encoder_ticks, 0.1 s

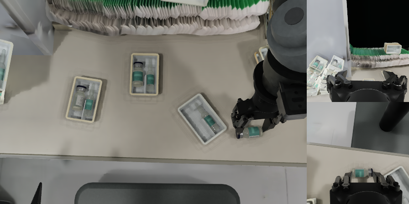R joints 23 54 -96 82 -19 46 -51, 396 -194 26, -26 -3 -97, -12 99 0, 51. L joints 126 -75 -37 -136 -9 -2 1, 289 208 222, 94 -16 -30, -16 -99 0, 89. Camera 288 -3 714, 23 1 -97, 1 -100 -1
2312,2666,957,2975,1833,2569,1471,51,3484,1195,1631,501,1949,2030,2061,89

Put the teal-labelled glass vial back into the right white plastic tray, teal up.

2361,2661,918,3013,1844,2545,1483,43,3484,1195,1631,501,1949,2030,2061,89
